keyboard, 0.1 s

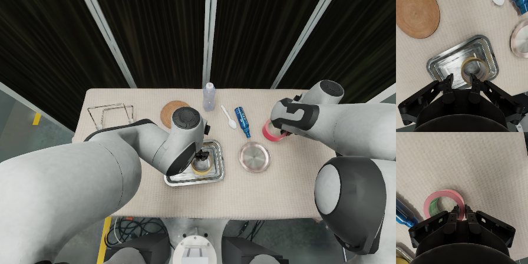R 394 811 349, 0 100 0, 91 0 -42, 14. L -23 760 222, 1 100 0, 94 -1 -35, 45. Camera 858, 0 92 39, 100 0 0

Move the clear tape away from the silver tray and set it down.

R> x14 L> x1
